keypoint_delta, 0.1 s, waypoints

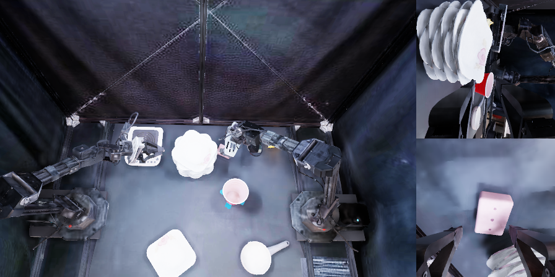R 113 1201 531, -23 97 8, -29 1 -96, 61. L -148 1056 444, 89 40 22, 39 -92 9, 23. Camera 1243, 3 90 43, 100 -3 0

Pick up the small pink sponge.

R501521496501500497502499496 L500501500498503498502495499
